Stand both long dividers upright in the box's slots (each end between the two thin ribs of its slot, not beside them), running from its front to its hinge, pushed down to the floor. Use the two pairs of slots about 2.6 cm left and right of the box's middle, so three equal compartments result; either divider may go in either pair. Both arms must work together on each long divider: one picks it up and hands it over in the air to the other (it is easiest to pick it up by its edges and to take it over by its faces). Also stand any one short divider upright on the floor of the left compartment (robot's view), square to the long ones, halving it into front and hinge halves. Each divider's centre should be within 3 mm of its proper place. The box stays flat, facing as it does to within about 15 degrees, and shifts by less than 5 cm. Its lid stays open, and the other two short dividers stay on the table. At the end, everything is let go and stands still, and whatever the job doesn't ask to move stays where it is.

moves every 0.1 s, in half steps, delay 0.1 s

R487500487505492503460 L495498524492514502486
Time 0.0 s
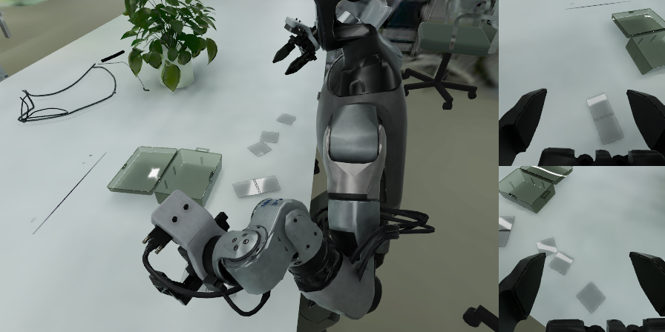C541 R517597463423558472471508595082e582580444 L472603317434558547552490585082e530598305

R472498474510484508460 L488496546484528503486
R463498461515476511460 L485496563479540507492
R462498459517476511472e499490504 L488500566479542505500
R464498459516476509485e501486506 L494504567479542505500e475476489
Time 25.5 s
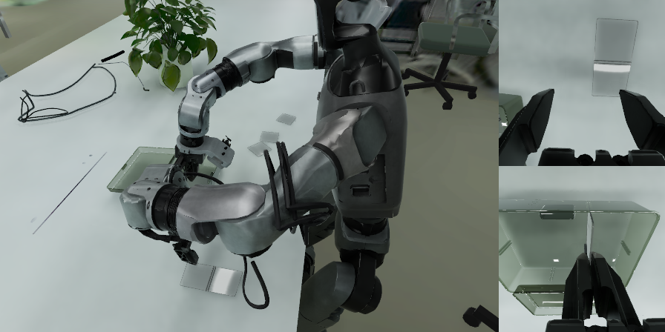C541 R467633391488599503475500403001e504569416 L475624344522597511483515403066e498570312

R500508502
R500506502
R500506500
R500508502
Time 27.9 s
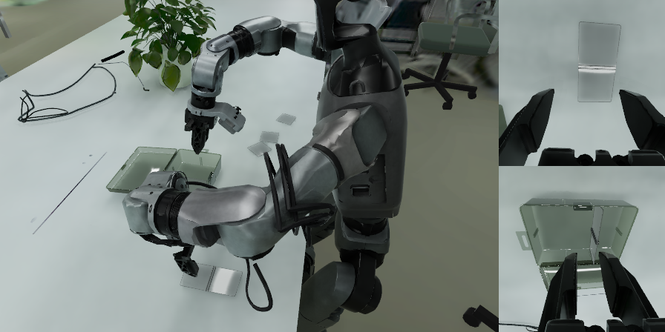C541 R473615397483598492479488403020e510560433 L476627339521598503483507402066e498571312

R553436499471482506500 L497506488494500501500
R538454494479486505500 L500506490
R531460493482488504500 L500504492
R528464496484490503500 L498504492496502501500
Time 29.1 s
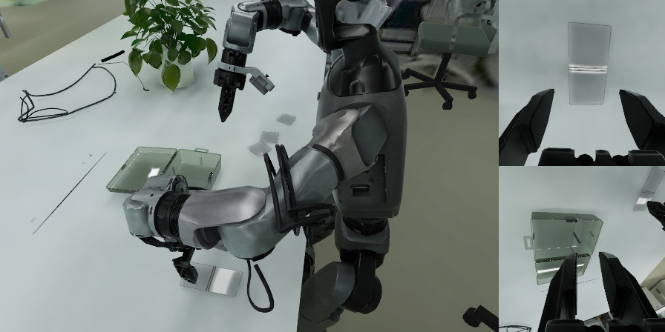C541 R486599400480592467494466406020e524554447 L476629337521598499483503402066e498572311

R510484498492498502500 L499504496
R507488496494498501500
R505492495 Le498490500
R503494495 Le500490500
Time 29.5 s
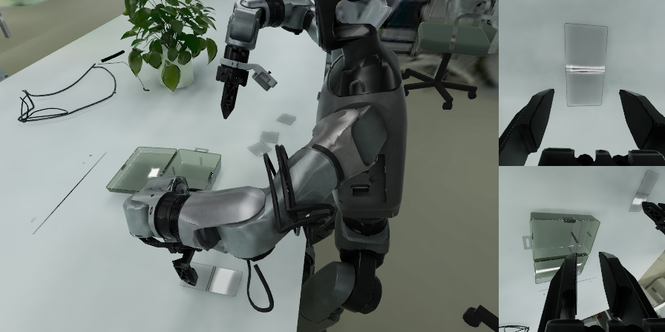C541 R487598400480592465495464407020e526553448 L476629336521598498482502402066e498572312

R501494496
R501494496
R501494496
R500496498
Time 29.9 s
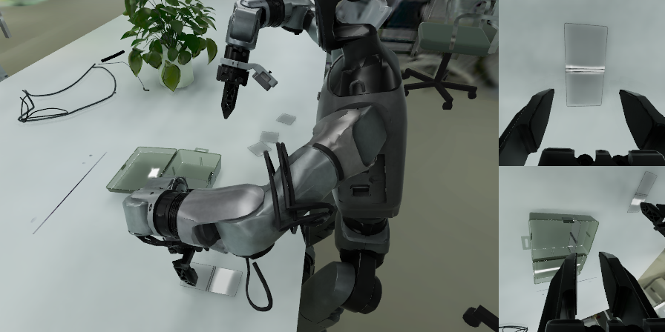C541 R488597400480591465495463407020e526553448 L476630336521598498482501402066e498571312

hold
hold
hold
hold
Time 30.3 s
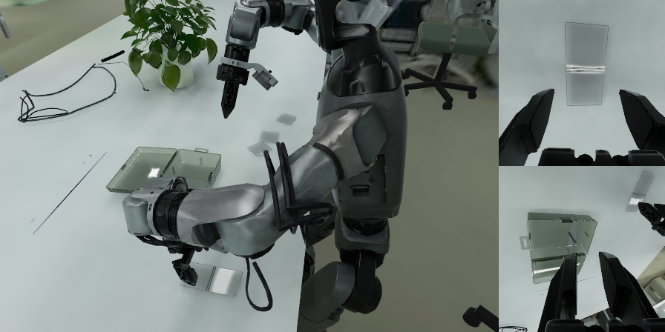C541 R488597399480591464495462408020e526554448 L476629336521598498482502402066e498571312

L500504500
L500508502
L500512502
L500514502
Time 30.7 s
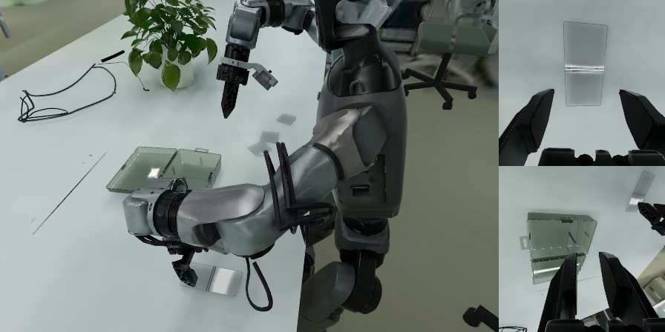C541 R488597399480591464496462408020e526554448 L476630336521598498482501402066e498571312

L500514502
L498514502
L498514502
L500514502
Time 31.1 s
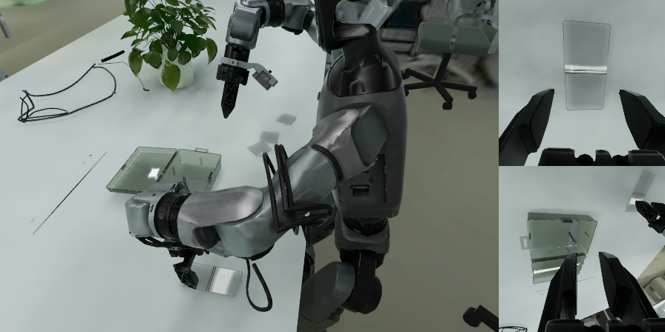C541 R488597399480591464495462408020e526554448 L476632336521598498482502402066e498572312

L500514500
L500514502
L500514502
L500514502
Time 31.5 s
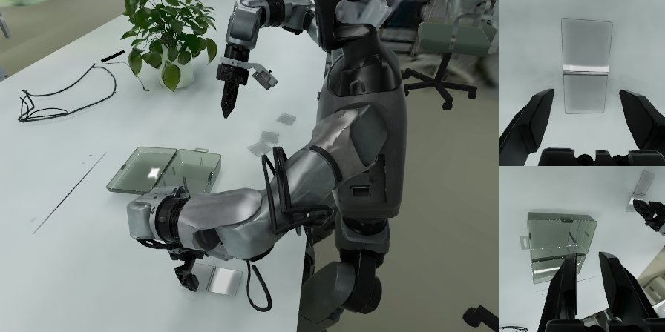C541 R487597399480591464495462408020e526554448 L476635336521598498482502402066e498574313

L498510502
L500510502
L500512500
L500512502
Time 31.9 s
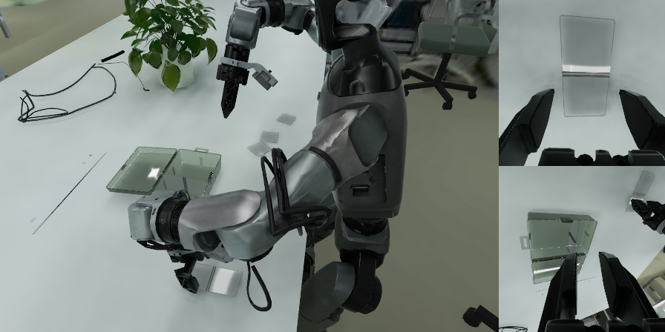C541 R487597399480591464495462408020e526554448 L476636336521598498482502402066e497575313

L500512502
L502512502
L502512502
L500510502e498496502
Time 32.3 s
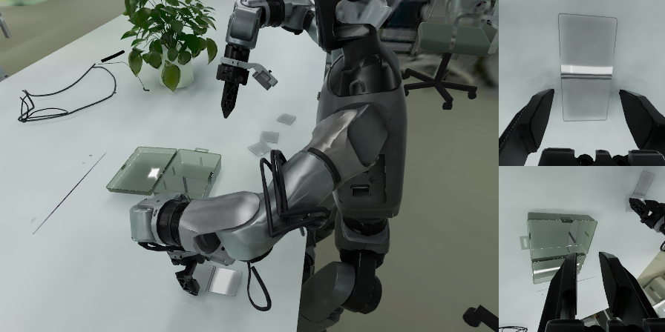C541 R487597399480591464495462408020e526554448 L476638336521598498482502402066e497576314

L500510500e497494503
L503512497
L505512495
L502512500
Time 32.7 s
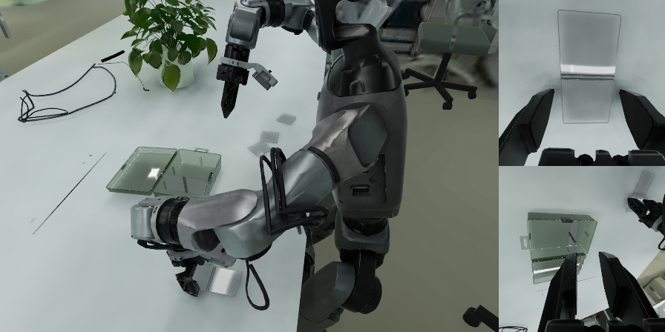C541 R487597399480591464495462408020e526554448 L475639336520598498482502402066e497575314

L500500500
L500500500500500500500
L502500502
L504500501
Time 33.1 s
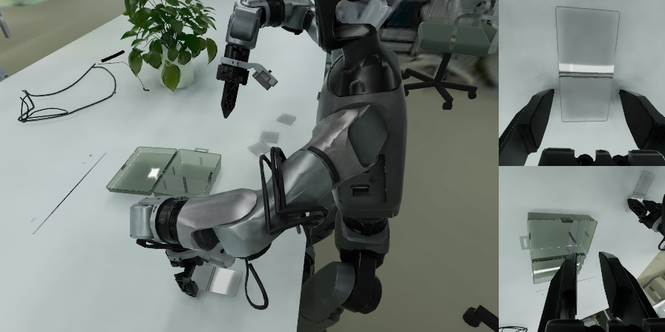C541 R487597399480591464495462408020e526554448 L475640336520598498482502402066e497575314

L504500499500500500474
L502500500500500500474
L502500502500500498485
L502500502502500498491
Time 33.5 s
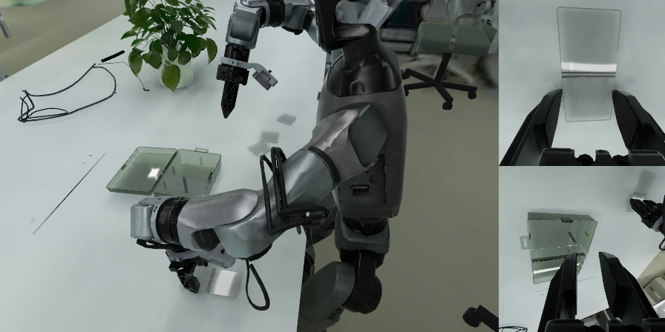C541 R487597399480591464495462408020e526554448 L475639336519598498482502402050e497575314

L503500503502500498491
L500500502500500500491
hold
hold
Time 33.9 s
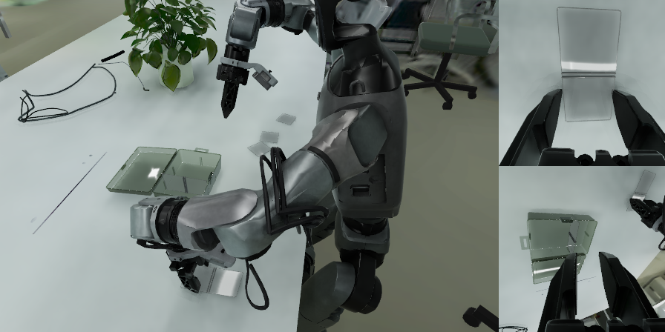C541 R487597399480591464495462408020e526554448 L475639336520598498482502402050e497575314

hold
hold
R502498500 L500482500
R502498502 L500464500
R504498501 L501442514506500499490
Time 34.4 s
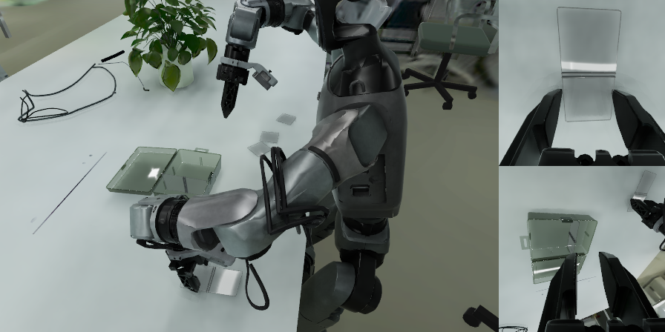C541 R487597400480591464495462408020e526554448 L475638336520598498482501402050e497574314

R504496499 L504432528510500498490
R504496499 L506440529510500498490
R502498500498498500500 L508456547514500497490
R502496500 L508464564520498496490
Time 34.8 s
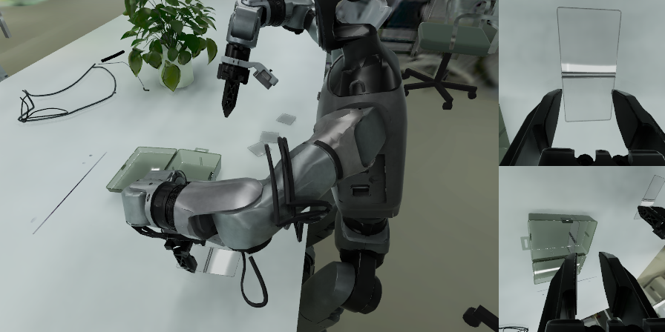C541 R488597400480591463495462408020e526553449 L475627340519598503482506402050e497569313

L505464577524498497490
L503476553518498496490
L501476553518498498490
R502496500 L500472564522498499490
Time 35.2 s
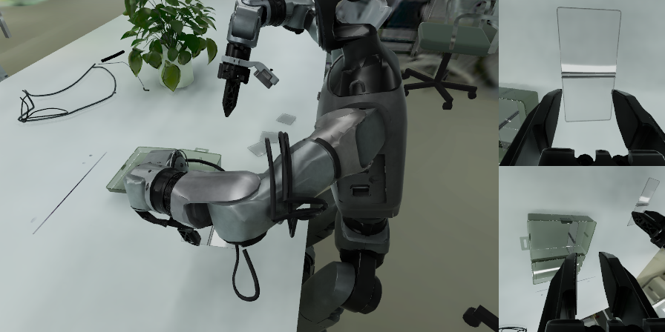C541 R488597400480591463496461408020e527553449 L475621350521597514484518403050e496567314

R502496502 L499464578526498498490
L498472558520498500490
L498470558522496499490
L498464566527496500490
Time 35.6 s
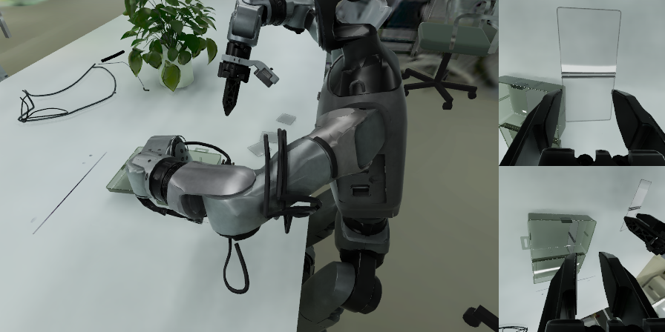C541 R488596400480591463495461408020e527553449 L476617360523594525485529405050e495567316

R502498500 L499460578533496499490
R504498499498498500500 L498458582535496500490
R502496500 L498456584537496500490
R502498500 L497462570533496501490e494516510
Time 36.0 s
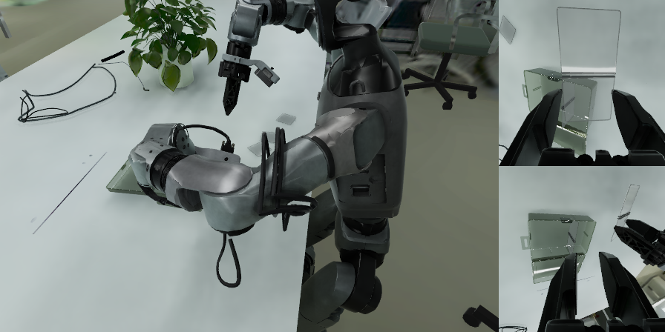C541 R488596400480590462496461408020e527553449 L476611372523588541488545411050e493567317

R502500500 L499460570536496498490e496522509
R502498502 L497458570539496500490
L496464556531496501490
L496472546529496502490
